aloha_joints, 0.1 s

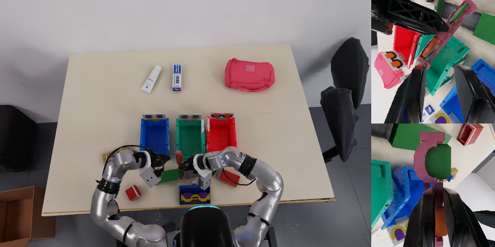R joints -93 -50 70 0 -41 -49 21, 257 55 140, 4 69 -72, -60 60 54, 9. L joints -53 67 -15 -2 -12 -40 -78, 266 111 190, 19 -68 -71, -30 65 -70, 27. Camera 33 38 1035, 41 0 -91, 0 -100 0
[-0.924, 1.171, -0.263, -0.038, -0.210, -0.691, -1.353, 0.33, -1.630, -0.864, 1.223, 0.000, -0.709, -0.858, 0.375, 0.11]

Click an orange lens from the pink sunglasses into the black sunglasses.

[-0.949, 1.139, -0.230, -0.067, -0.020, -0.887, -1.278, 0.35, -1.631, -0.866, 1.223, 0.000, -0.709, -0.859, 0.374, 0.00]
